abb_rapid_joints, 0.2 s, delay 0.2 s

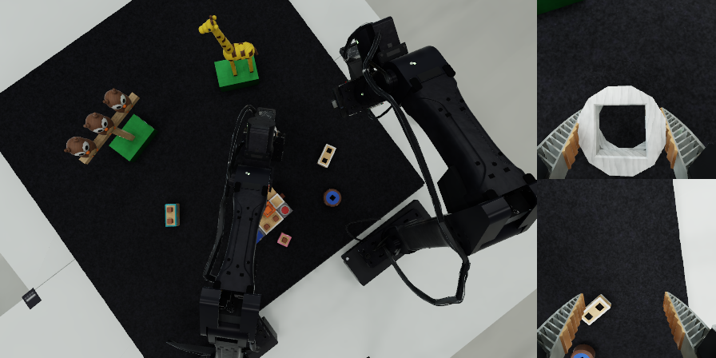R joints -11 102 88 -64 -2 0, 372 -340 170, 20 0 -98, -20 -98 -4, 67. L joints -41 134 107 -27 2 -1, 432 -139 71, 40 -42 -82, -68 -73 5, 58. Camera 294 -49 833, 5 -3 -100, -57 -82 0
T_ROB_R: MoveAbsJ [-10.8,102.4,88.4,-64.2,-2.0,0.0], vmax, fine, tool0;
T_ROB_R: g_MoveTo 66.7;
T_ROB_L: MoveAbsJ [-41.5,134.2,107.5,-27.0,2.4,-1.1], vmax, fine, tool0;
T_ROB_L: g_MoveTo 58.0;

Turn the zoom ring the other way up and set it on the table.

T_ROB_R: MoveAbsJ [-11.0,102.2,88.5,-64.8,-1.8,0.3], vmax, fine, tool0;
T_ROB_R: g_MoveTo 65.9;
T_ROB_L: MoveAbsJ [-42.3,137.3,109.0,-30.7,0.6,3.0], vmax, fine, tool0;
T_ROB_L: g_MoveTo 35.1;
